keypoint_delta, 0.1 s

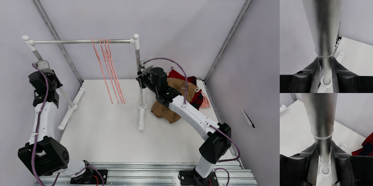R -20 518 528, -56 15 81, 82 -3 57, 18. L -515 522 533, -41 16 90, 91 5 41, 19. Camera 861, -2 78 62, 100 2 0

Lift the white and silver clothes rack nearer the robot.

R503479498513479512483480491 L503480499484477496519479511
